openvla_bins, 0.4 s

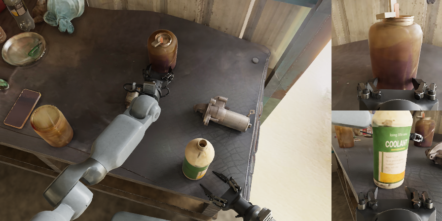R 147 238 991, -64 -45 62, 73 -61 32, 64. L -21 -184 1183, 16 -66 73, 99 15 -8, 78. Camera 1008, 0 -46 -89

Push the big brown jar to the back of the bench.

128 128 128 128 128 128 183 126 122 131 128 127 126 221
